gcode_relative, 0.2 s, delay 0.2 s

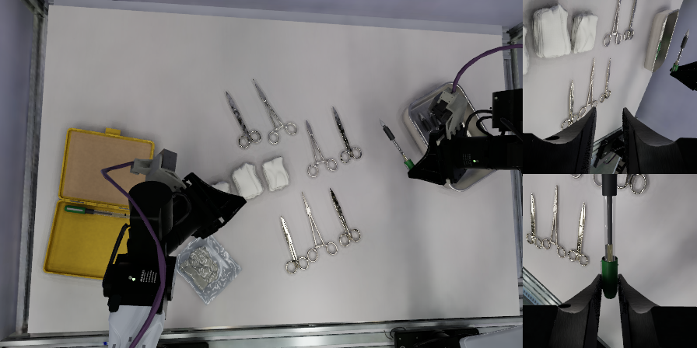R 386 -200 152, 12 54 -83, 52 -75 -42, 15. L 320 164 164, 54 -60 -59, 33 -50 80, 24. Camera 303 199 850, 10 -13 -99, -1 -99 13

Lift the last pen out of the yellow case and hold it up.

T1 G91 G1 X2.2 Y-13.4 Z0.0 A-1.7 B-1.1 C-0.5 S0.0
T2 G91 G1 X-0.6 Y20.3 Z-2.2 A2.1 B3.6 C3.1 S25.5
